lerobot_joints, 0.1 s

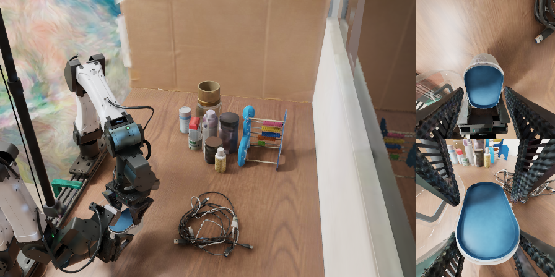R joints 13 88 7 42 -45 -29, 225 -80 60, 39 80 -45, 90 -44 -1, 56. L joints -46 112 88 -61 9 -112, 241 -50 106, -7 -16 -99, 90 -44 1, 65. Camera 579 -765 914, -13 80 -59, 99 17 0
{"right_j1.pos": 12.9, "right_j2.pos": 87.7, "right_j3.pos": 6.7, "right_j4.pos": 42.5, "right_j5.pos": -45.3, "right_j6.pos": -28.5, "right_grip.pos": 61, "left_j1.pos": -46.1, "left_j2.pos": 112.2, "left_j3.pos": 87.6, "left_j4.pos": -61.0, "left_j5.pos": 9.4, "left_j6.pos": -111.6, "left_grip.pos": 70}

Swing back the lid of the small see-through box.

{"right_j1.pos": 13.0, "right_j2.pos": 87.8, "right_j3.pos": 6.6, "right_j4.pos": 42.8, "right_j5.pos": -45.3, "right_j6.pos": -28.5, "right_grip.pos": 49, "left_j1.pos": -46.0, "left_j2.pos": 112.6, "left_j3.pos": 87.5, "left_j4.pos": -60.4, "left_j5.pos": 10.8, "left_j6.pos": -111.1, "left_grip.pos": 69}
